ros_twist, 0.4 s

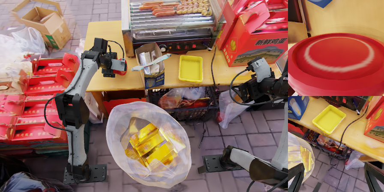R 257 -372 241, 66 21 -72, 40 -91 10, 97. L 536 180 58, 45 -30 -84, -85 15 -50, 87. Camera -87 42 816, 48 -1 -88, -7 -100 -2

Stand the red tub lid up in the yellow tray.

right_twist: {linear: {x: 0.000, y: 0.000, z: 0.000}, angular: {x: 0.00, y: 0.00, z: 0.00}}
right_gripper: {position: 0.098}
left_twist: {linear: {x: 0.006, y: -0.001, z: -0.027}, angular: {x: 0.04, y: 0.05, z: 0.01}}
left_gripper: {position: 0.082}
